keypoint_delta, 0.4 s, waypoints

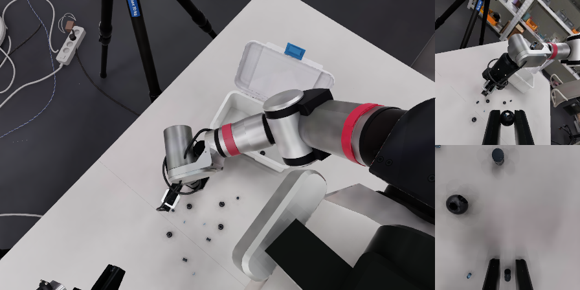R -82 927 198, 0 100 0, -87 0 49, 16. L -200 668 -50, 36 30 88, 79 -61 -11, 14. Camera 940, 0 95 31, 100 0 0

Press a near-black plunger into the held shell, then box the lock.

R500500500487500507513500493 L500500500489508502511491499
